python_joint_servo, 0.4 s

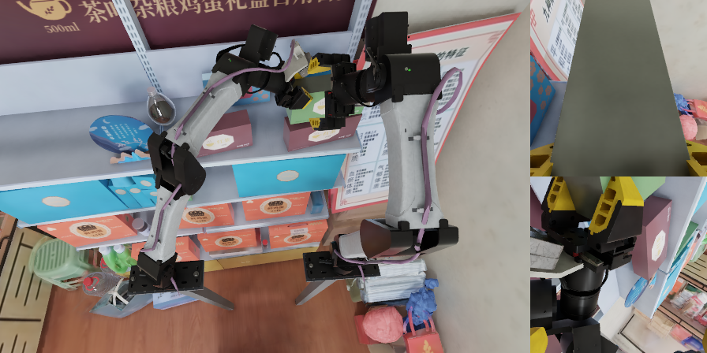R joints -1 80 108 -81 -33 89, 292 -165 637, 53 53 -67, -78 0 -62, 94. L joints -36 132 141 -50 39 29, 411 -175 530, 10 -85 -52, -99 -12 1, 53. Camera -141 -37 1093, 47 -2 -88, -7 -100 -2
right.servo_j([-0.020, 1.391, 1.893, -1.409, -0.570, 1.560])
right.gripper.move(0.094)
left.servo_j([-0.629, 2.312, 2.457, -0.878, 0.684, 0.501])
left.gripper.move(0.053)

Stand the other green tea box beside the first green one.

left.servo_j([-0.629, 2.314, 2.479, -0.873, 0.695, 0.503])
left.gripper.move(0.012)
